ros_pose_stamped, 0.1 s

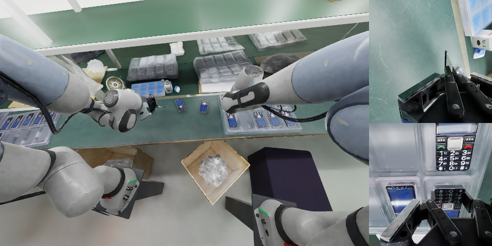R 577 -165 44, 21 3 -98, -19 98 -1, 50. L 461 312 109, 54 -9 -84, 83 -14 54, 3. Camera 57 -7 714, 45 16 -88, 19 -98 -8
right_pose: {position: {x: 0.5774, y: -0.1650, z: 0.0441}, orientation: {x: -0.097, y: 0.990, z: 0.006, w: 0.107}}
right_gripper: {position: 0.0501}
left_pose: {position: {x: 0.4611, y: 0.3125, z: 0.1091}, orientation: {x: 0.732, y: 0.619, z: 0.184, w: 0.215}}
left_gripper: {position: 0.0026}

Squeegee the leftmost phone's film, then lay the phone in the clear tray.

right_pose: {position: {x: 0.5776, y: -0.1650, z: 0.0442}, orientation: {x: -0.099, y: 0.989, z: 0.006, w: 0.107}}
right_gripper: {position: 0.0147}
left_gripper: {position: 0.0000}
